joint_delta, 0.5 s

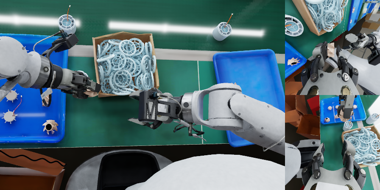R joints -60 -51 27 -117 -53 -20 38, 251 75 168, 7 82 -57, 100 -9 0, 56. L joints 58 -26 -40 -100 -26 0 -59, 308 181 167, -7 -75 -66, -5 -66 75, 27. Camera 152 181 863, 19 -19 -96, -3 -98 19

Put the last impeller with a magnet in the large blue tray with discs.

R492538511484508488482501 L413444513639573495413474
